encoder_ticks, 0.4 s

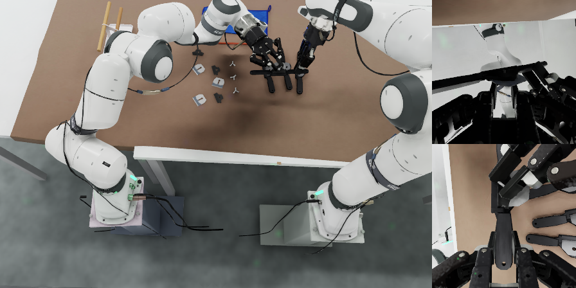R joints 28 -3 -14 -123 19 99 -76, 399 -232 157, -41 23 -88, 90 -4 -43, 24. L joints -30 54 -16 -67 -65 81 -48, 406 -159 158, -79 -61 -7, 58 -79 20, 23. Camera -299 25 1114, 37 2 -93, 7 -100 1
2363,2013,1886,653,2264,3178,1183,24,1711,2663,1872,1286,1307,2969,1503,23

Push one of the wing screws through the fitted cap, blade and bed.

2363,2013,1886,653,2264,3179,1183,0,1712,2666,1871,1290,1307,2969,1503,37
